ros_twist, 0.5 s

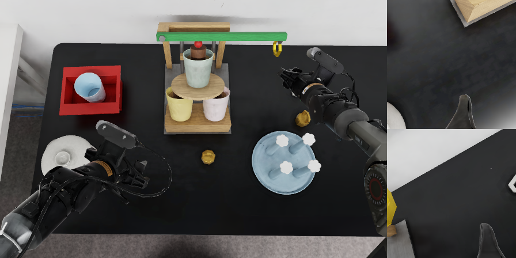R 505 -285 131, 68 1 -74, -37 -86 -35, 33. L 277 130 192, 36 -26 -89, -48 -87 6, 57. Camera 149 -6 859, 28 -1 -96, -2 -100 0

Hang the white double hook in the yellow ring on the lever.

right_twist: {linear: {x: 0.015, y: -0.021, z: -0.024}, angular: {x: 0.17, y: 0.20, z: -0.27}}
right_gripper: {position: 0.033}
left_twist: {linear: {x: -0.021, y: 0.101, z: 0.072}, angular: {x: -0.02, y: -0.07, z: 0.31}}
left_gripper: {position: 0.058}
